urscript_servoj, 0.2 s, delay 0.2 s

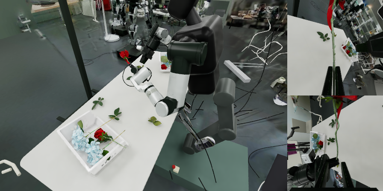R joints -44 -28 14 -125 -52 94 -28, 351 -22 340, 27 58 -77, -4 -79 -61, 31. L joints -13 23 -11 -123 59 59 80, 322 28 270, 39 -79 -48, -38 -61 70, 5. Camera -157 845 880, 38 -65 -66, -87 -50 -1
servoj([-0.7745, -0.4833, 0.2421, -2.1758, -0.9072, 1.6335, -0.4872]) # right
rq_move(166) # right
servoj([-0.2290, 0.4071, -0.1947, -2.1406, 1.0324, 1.0277, 1.3903]) # left
rq_move(242) # left

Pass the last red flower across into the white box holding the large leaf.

servoj([-0.7897, -0.5239, 0.2373, -2.1976, -0.9377, 1.6327, -0.4610]) # right
rq_move(164) # right
servoj([-0.2289, 0.4071, -0.1947, -2.1409, 1.0314, 1.0279, 1.3903]) # left
rq_move(255) # left
